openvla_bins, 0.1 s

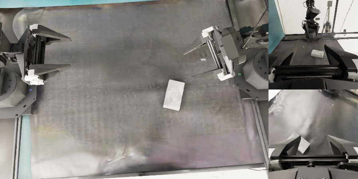R 173 -77 668, -82 32 48, -35 -94 1, 67. L -173 -92 571, 100 -6 3, 7 95 -30, 67. Camera 816, -1 -31 -95

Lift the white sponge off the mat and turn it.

127 131 135 131 134 116 255 128 128 128 128 128 128 255
